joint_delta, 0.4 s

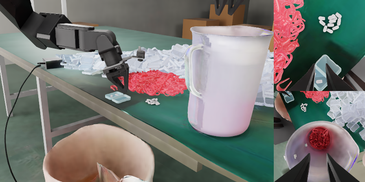R joints -105 59 109 -84 -92 47 68, 451 -318 300, 9 24 -97, 94 -34 0, 33. L joints 42 -19 -80 100 45 32 -69, 369 -18 36, 24 -26 -94, -71 -70 1, 21. Camera -161 -726 337, 60 73 -33, 77 -63 1

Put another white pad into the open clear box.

R500500500500500500500501 L551585509374535439503499
